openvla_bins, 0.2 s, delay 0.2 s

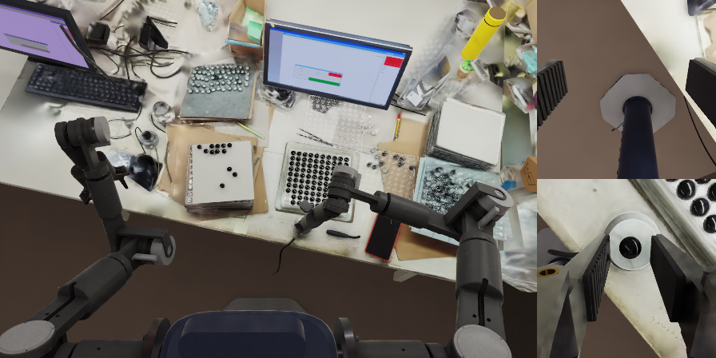R 114 130 1304, -13 20 97, 77 -59 23, 29. L -449 47 1227, -1 43 90, 75 -60 29, 75. Camera 1356, -1 -36 -93

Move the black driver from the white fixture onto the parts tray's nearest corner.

128 128 128 128 128 128 102 128 128 128 128 128 128 254
